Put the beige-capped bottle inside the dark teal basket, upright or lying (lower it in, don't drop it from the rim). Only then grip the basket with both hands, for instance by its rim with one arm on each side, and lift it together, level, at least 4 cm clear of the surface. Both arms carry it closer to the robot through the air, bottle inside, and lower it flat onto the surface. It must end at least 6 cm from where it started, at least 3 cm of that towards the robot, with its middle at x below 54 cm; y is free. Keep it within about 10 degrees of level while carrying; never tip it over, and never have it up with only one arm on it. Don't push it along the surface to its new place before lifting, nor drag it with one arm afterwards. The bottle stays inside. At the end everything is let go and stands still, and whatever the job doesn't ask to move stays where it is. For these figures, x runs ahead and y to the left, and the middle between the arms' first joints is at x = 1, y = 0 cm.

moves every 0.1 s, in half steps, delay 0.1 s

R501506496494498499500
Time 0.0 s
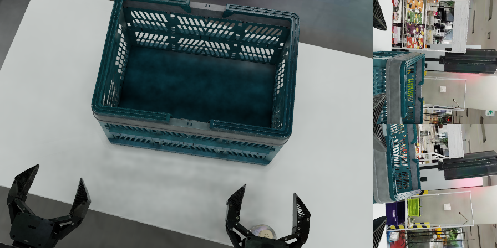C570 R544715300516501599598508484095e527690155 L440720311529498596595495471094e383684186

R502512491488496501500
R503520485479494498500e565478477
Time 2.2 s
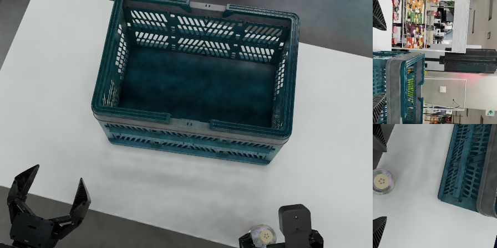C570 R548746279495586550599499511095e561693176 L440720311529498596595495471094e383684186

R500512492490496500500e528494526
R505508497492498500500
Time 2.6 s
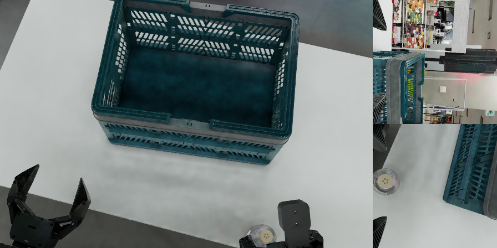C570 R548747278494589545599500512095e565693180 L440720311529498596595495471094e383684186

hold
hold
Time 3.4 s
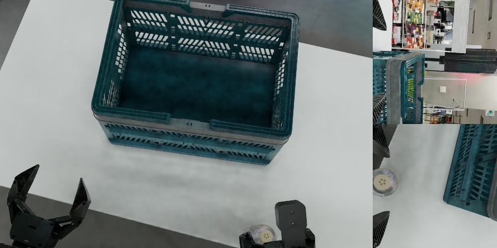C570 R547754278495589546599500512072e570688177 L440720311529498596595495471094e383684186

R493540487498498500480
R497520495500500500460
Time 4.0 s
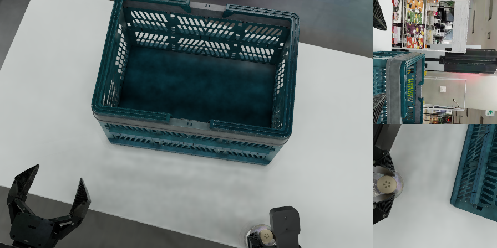C570 R546759277495589546599500512028e572687176 L440720311529498596595495471094e383684186

R500502498500500500473
R500502498500500500473
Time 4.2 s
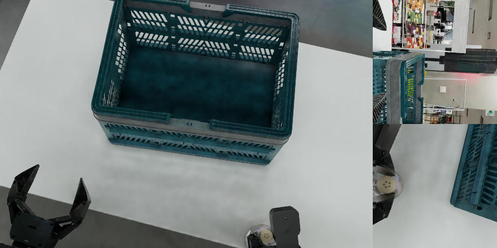C570 R546759277495589546599500512028e572686176 L440720311529498596595495471094e383684186

hold
hold
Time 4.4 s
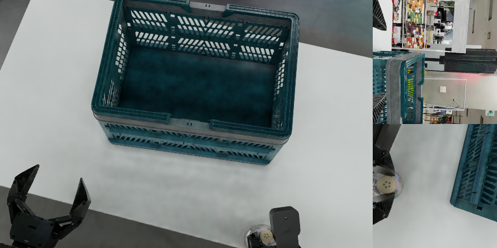C570 R546759277495589546599500512028e572686176 L440720311529498596595495471094e383684186

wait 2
R500482500
R498462502
R498424517e506506527
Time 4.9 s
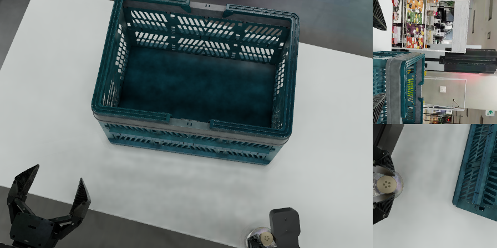C570 R546757275495590544599500513028e572687176 L440720311529498596595495471094e383684186

R499400525e504516544
R502388534
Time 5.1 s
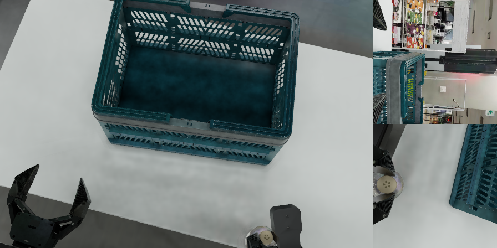C570 R545747276495590543599500513028e571689180 L440720311529498596595495471094e383684186

R497384542
R497384550e601428576
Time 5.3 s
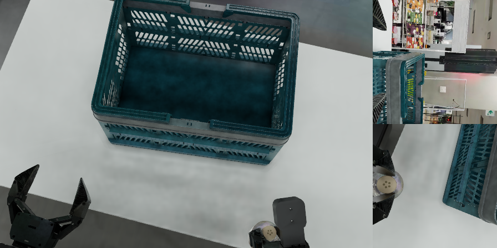C570 R544737279494589545599500512028e575687187 L440720311529498596595495471094e383684186

R498386548e625390575
R498394548
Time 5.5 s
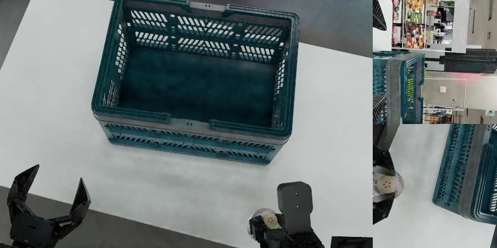C570 R544728283494589545599501511028e582682192 L440720311529498596595495471094e383684186

R487398550
R491398559e548414586
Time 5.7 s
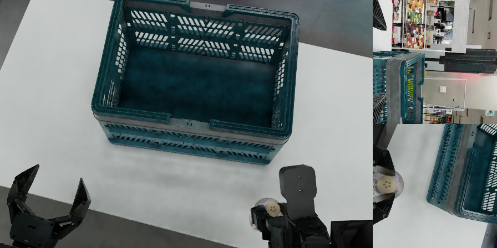C570 R543715288494589544599500512028e592670203 L440720311529498596595495471094e383684186

R489398562e538414586
R495400559
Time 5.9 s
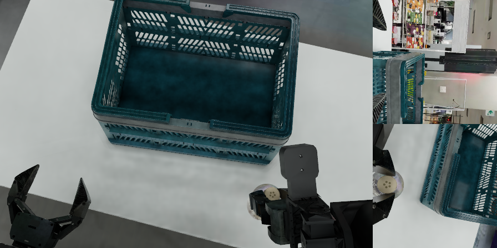C570 R542705294494590544599500512028e595663211 L440720311529498596595495471094e383684186

R490404557
R490424545
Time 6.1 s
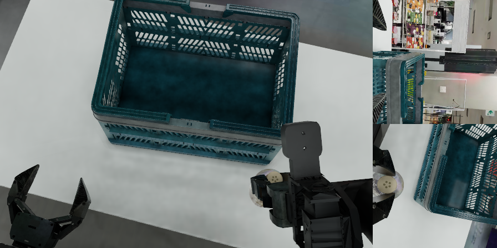C570 R541696299495590544599500512028e596659219 L440720311529498596595495471094e383684186

R491444535e508448537
R496470517e508460517
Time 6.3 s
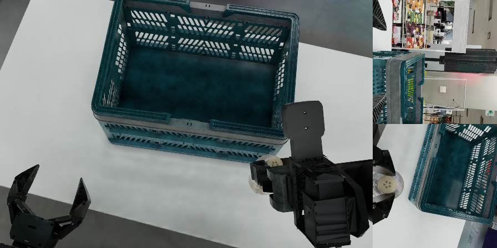C570 R539691302494589545599501513028e596655223 L440720311529498596595495471094e383684186

R504484507
R500496502
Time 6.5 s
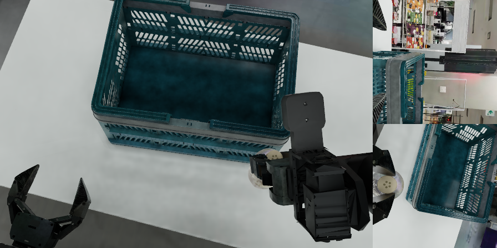C570 R540689303495589545599500512028e597652224 L440720311529498596595495471094e383684186

R500496502
R500496502
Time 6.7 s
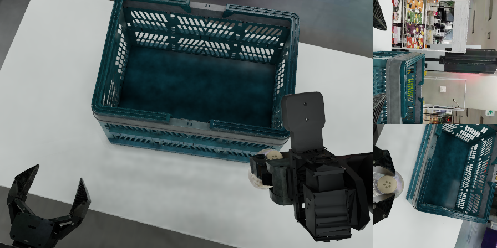C570 R540690303495589545599500512028e597652224 L440720311529498596595495471094e383684186

R498496502
R498496502
R500496502
R500494502
R498494502
R498494502
R500496502
R500496500
R494494520
R490494537500504500490
R486492556500506500490
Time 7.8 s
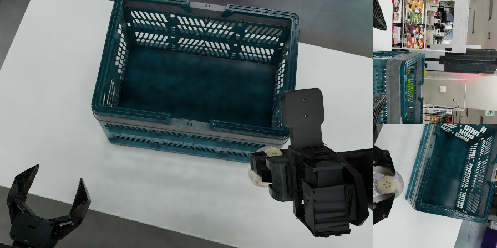C570 R539690306496589545599500511028e595653228 L440720311529498596595495471094e383684186

R484492567500508502490e484476555
R486490565502508502490e486468548 Le486498511
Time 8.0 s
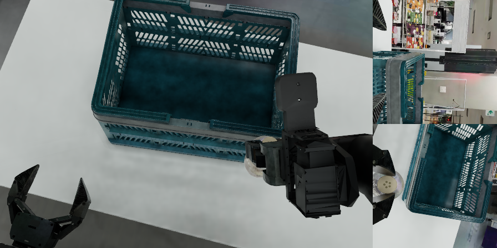C570 R537690313496590544600501508028e593652233 L440720311529498596595495471094e382684187

R488488564502508498490 Le484498512
R483490569502508500490
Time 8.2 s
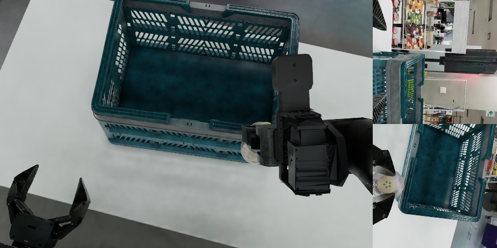C570 R536689319498589545600500505028e591650238 L440720311529498596595495471094e381684187

R481492572502508500490
R483494571500508500490e474464551
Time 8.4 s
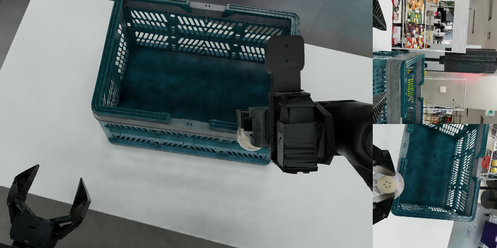C570 R535689326499589545600500502028e588649244 L440720311529498596595495471094e381684188

R482494574500508502490e474456549
R490492574503508497490
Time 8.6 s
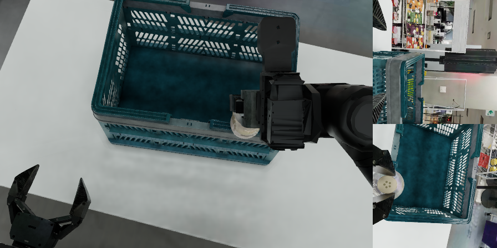C570 R533689334500589545600500499028e585646249 L440720311529498596595495471094e381684188

R483504569502508500490
R482514567500508500490e462476543
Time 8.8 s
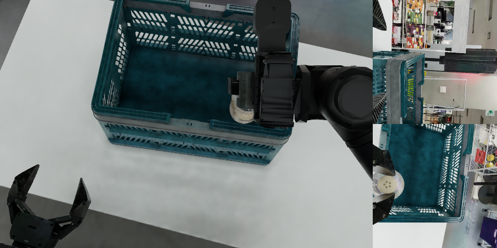C570 R531690341502589545600500497028e581644254 L440720311529498596595495471094e381684188

R484518567500508500490e462470541
R491524561502506498490
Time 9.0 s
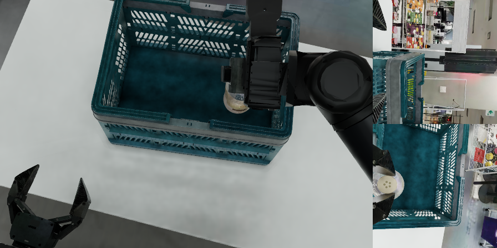C570 R529692346502589545600500495028e578643257 L440720311529498596595495471094e381684188

R489538554502506500490
R488546550500506500490
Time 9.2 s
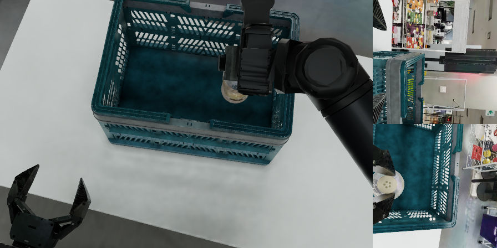C570 R529696352504589545600500492028e574642260 L440721311529498596595495471094e381684188

R488554539
R490560529500502500490
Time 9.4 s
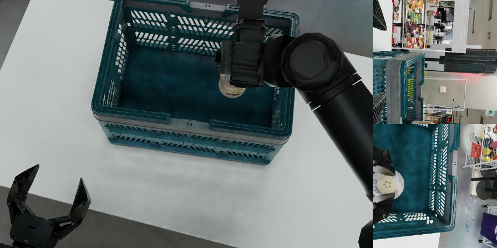C570 R527702358504589545600500491028e569644263 L440721311529498596595495471094e381684188

R495564524 Le491500506
R494566518500502500490 L501500506496500501500e487496507
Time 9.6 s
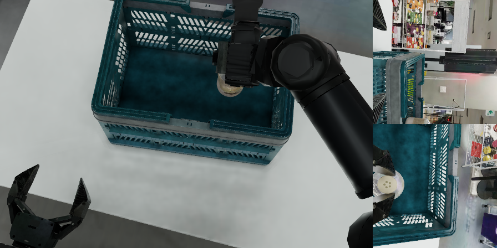C570 R527710360505589545600500490028e567646265 L440721311529498596596495471094e380684188

R494566511 L505498511493502504500
R493570508 L505492513493502504500
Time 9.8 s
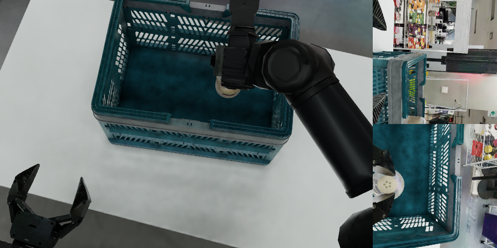C570 R527717362506589545599499489028e564649265 L441721312530501595595495470094e378683189

R495568507 L503492522489500505500
R497568507 L507492529483500506500
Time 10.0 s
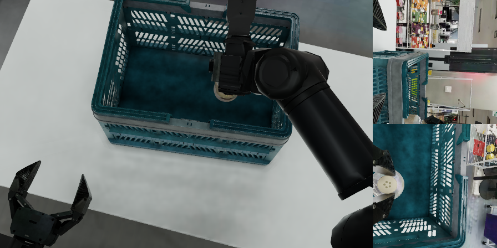C570 R526722362505589545599499489028e563651265 L441721313530504595595495470094e377683190

R495568507 L507486531483502508500
R495568507 L507484533481502508500
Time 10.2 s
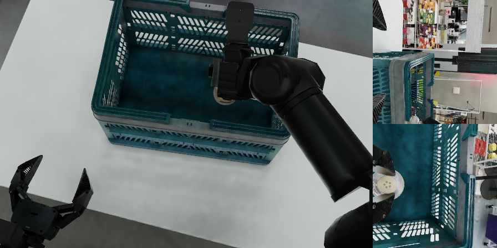C570 R526732363505589545599499489028e561654265 L442721317530514594595496470094e375682192

R495568507 L508484535481502508500
R497570507 L510478537483504508500
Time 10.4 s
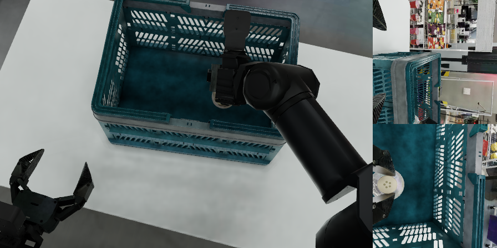C570 R526737364505589545599499489028e559656266 L442721319530521593595496470094e373682194

R495570507 L509482539479502509500
R497568507 L510480543478502511500
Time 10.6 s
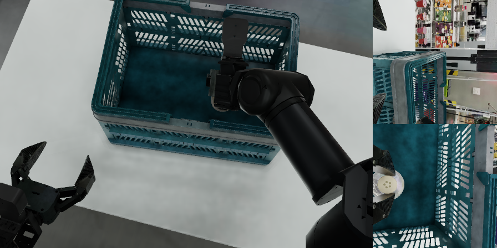C570 R526747365505589545599500490028e554658266 L443721323530533590595497470094e371684199

R499552504 L511476539485504507500
R500540502 L508474545483502508500
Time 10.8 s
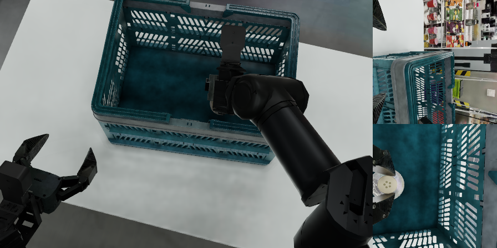C570 R526753365505589545599499489028e551660267 L445719327530540587595497468094e372688206

R499534504 L509484549472502512500
R497520503500500502535 L512466565474502512500
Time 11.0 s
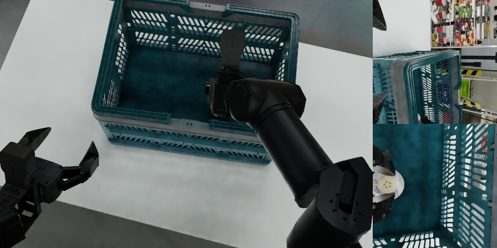C570 R526757365505589545599499489028e549661267 L446721330529553580595497468094e376694217

R497502503500502502535 L512466571476502511500
R499496504500502500531 L513472577476500511500
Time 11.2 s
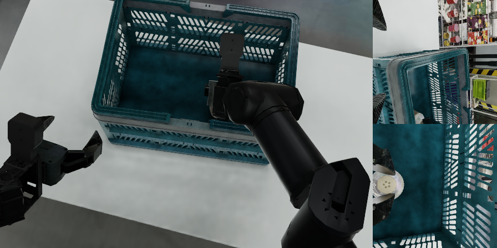C570 R526758365505589545599500489048e548662267 L447719336526563573594499467094e384700233

R497496503500500500515 L514476583474498510500e580498677
R494496501500500500505 L513480557484498503500e516476609
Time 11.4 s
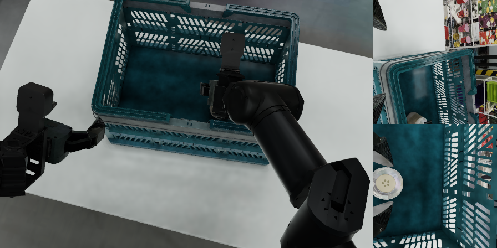C570 R526758365506589545599499489061e548662267 L449717343523571567595499468094e392701248

R496484501 L508494554487498505500
R496472501 L515502558481496506500
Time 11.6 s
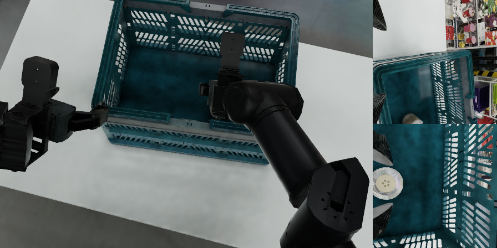C570 R526757365506589544599499489062e548662267 L449717348521574563595499469094e394698259

R497466505 L516498564481496506500e494438602
R499452504 L517500566485494505500e489434589
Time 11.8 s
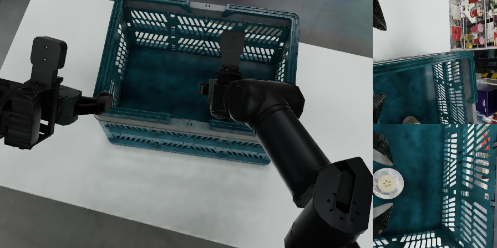C570 R526755365506589545599499488062e550661267 L451717353520578559595499470094e394694266

R503438503 L513504569487492507500
R505430505 L519506566487492505500
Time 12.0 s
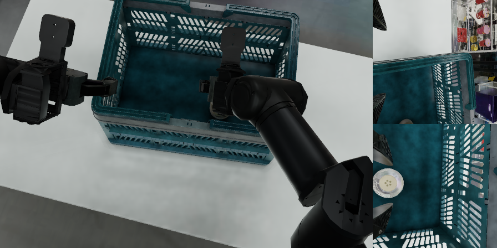C570 R526751364506589544599499488062e552660267 L452717360516582556596499473094e394688275

R509428502504498501500e539486489 L519504566492490502500e521452557
R515426501e540488487 L518506564496488501500e514456546
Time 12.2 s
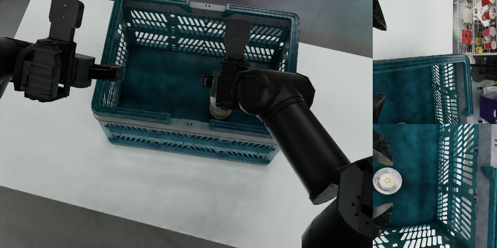C570 R528744364506589545599499488062e556657266 L454718367514584552597499476094e397683282

R518430500 L511508561499488504500
R527434500505502503508 L514508544498492502500
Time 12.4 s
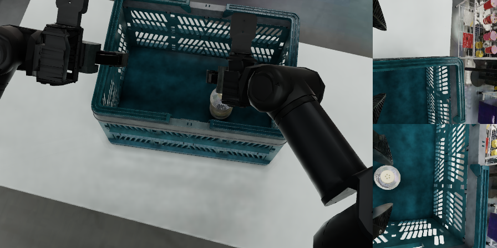C570 R531735364506589545599499489062e561656264 L455719375509585552598500482094e400678287

R539436500504502501508 L513504530500494500500
R542442495504502501506 L508504525
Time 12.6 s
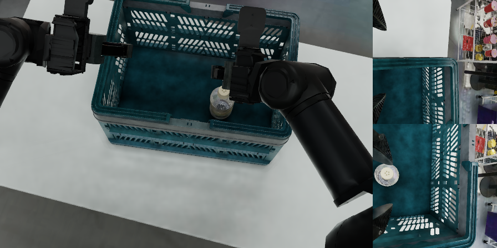C570 R535730363506588546599499488067e565654263 L456719378508585552599500485094e402677289

R544448496506500501512 L507502513
R556460494504500501511 L503500503
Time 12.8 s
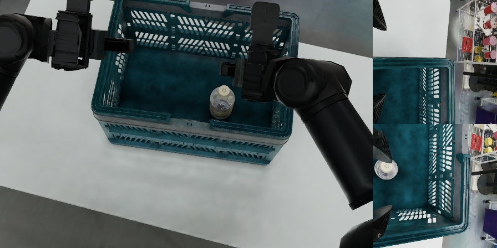C570 R540725363506587548599500487071e569652261 L457719380508585553599500485094e403676289

R558464493504502499508
R554474496506502499514
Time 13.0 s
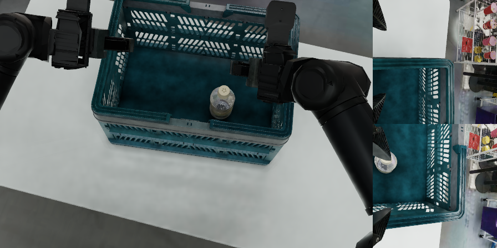C570 R547722362507587549599499486078e573651258 L457719380508585553599500485094e403676290

R544486496504500501512
R538492496502500502509
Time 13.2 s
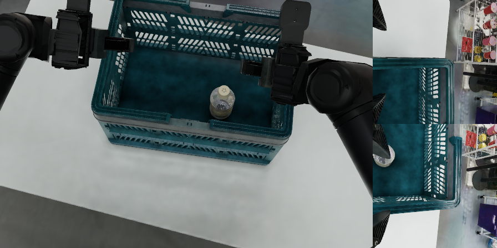C570 R552720361507586550599500486085e576650256 L457719380508585553599500485094e403676290

R530492495502500500500 Le493492504
R522492497e511506487 Le491492504
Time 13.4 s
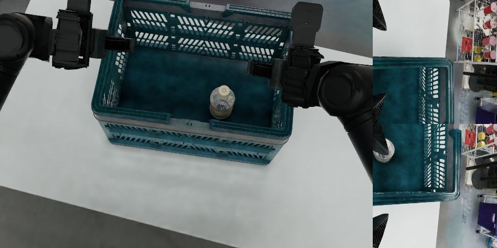C570 R555720360507586551599500486090e578650255 L458720380508585552599500485094e403676290

R512494499e506508490 L497498503
R508498500502500502505
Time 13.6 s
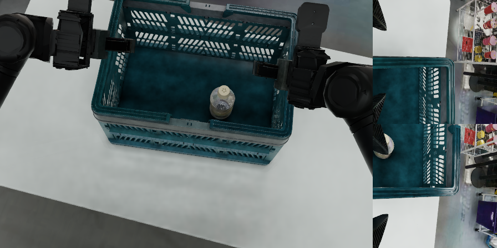C570 R557720360508586551599499486090e579650254 L457720380508585552599500485094e402675290

R512498499502502502505
R514496499
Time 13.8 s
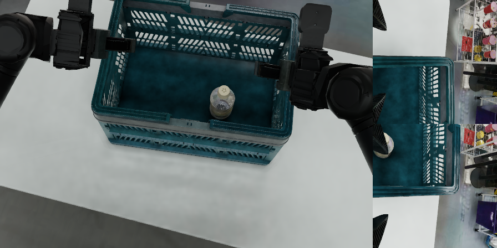C570 R559720360508585551599500486092e579651253 L458720380508585553599500484094e402675290

R510496500
R512496499502500500500
